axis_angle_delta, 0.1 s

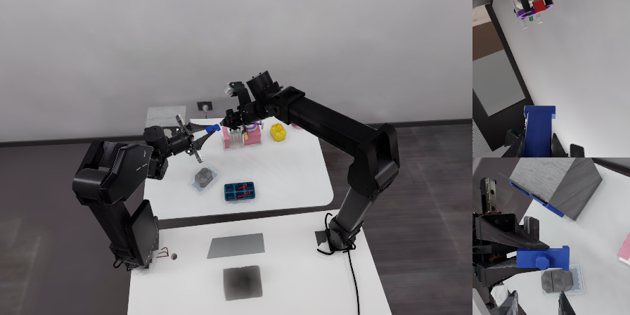R 355 8 265, 25 70 -66, 51 -68 -53, 29. L 366 63 217, 42 -90 -8, 87 37 33, 18. Camera -115 12 931, 46 -3 -89, -10 -100 -2

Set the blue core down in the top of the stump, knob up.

right position: 0.9 2.0 -1.6; rotation: 0.84 -0.44 0.33 0.6; gripper: 2.8
left gripper: 0.0
